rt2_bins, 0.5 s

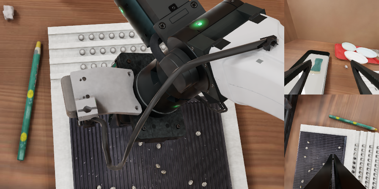R 201 -10 58, -11 41 -90, 98 22 -1, 5. L 243 265 178, 100 5 -9, 6 -99 11, 95. Camera 4 8 730, 33 -7 -94, 1 -100 7

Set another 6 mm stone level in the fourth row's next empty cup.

0 160 130 121 95 120 132 252 128 128 128 128 128 128 0
